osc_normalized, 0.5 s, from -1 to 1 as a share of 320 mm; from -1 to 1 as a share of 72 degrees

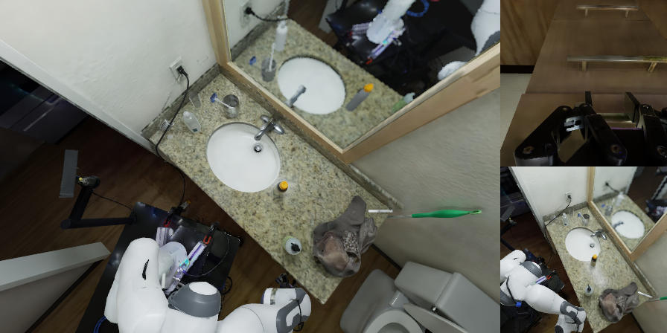R 593 105 -104, 19 46 -87, -93 38 0, 46. Camera 293 329 1001, -8 22 -97, 94 34 0

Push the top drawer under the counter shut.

[0.001, 0.000, 0.000, 0.000, 0.000, 0.000, -0.07]
